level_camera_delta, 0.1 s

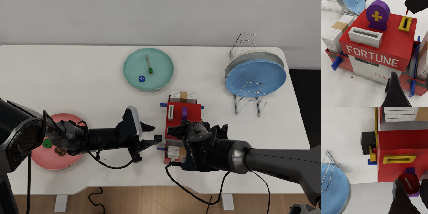R 105 678 274, 2 81 59, -100 -4 8, 27. L -7 720 262, 84 49 23, 28 -2 -96, 38. Camera 854, 2 90 44, 100 -2 0

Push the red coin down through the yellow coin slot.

R507507498499499496495 L500500500500500500499
